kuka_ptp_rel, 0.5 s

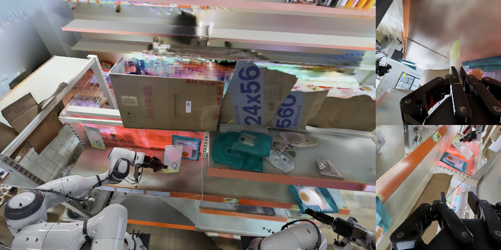R joints 18 -63 -111 -136 -4 97 -54, 173 -590 155, 54 82 -20, -18 34 92, 43. L joints -88 -79 111 -146 36 150 53, 438 198 98, 6 -86 -51, 89 27 -36, 9. Camera -94 75 1138, 65 -1 -76, 2 -100 3

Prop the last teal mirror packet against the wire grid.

R: PTP_REL {A1 7.24, A2 -5.22, A3 -12.29, A4 13.35, A5 5.30, A6 6.65, A7 11.82}
R: GRIP(49.0)
L: PTP_REL {A1 3.13, A2 -9.03, A3 -0.09, A4 13.27, A5 -6.52, A6 -10.19, A7 22.52}
L: GRIP(0.0)
